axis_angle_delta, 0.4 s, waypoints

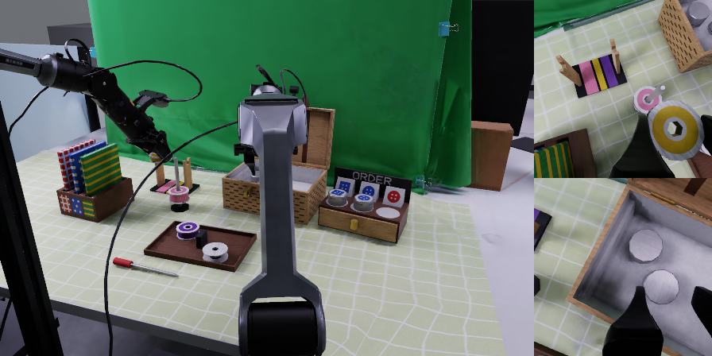R 530 -86 105, 43 17 -88, 37 -93 0, 49. L 414 130 161, 53 -22 -82, -37 -93 0, 50. Camera -370 -413 490, 87 31 -39, 34 -94 0

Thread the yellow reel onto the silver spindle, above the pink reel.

right position: 0.0 0.0 0.0; gripper: 4.8
left position: 2.0 -0.7 0.0; rotation: 0.43 -0.66 0.62 0.1; gripper: 0.8
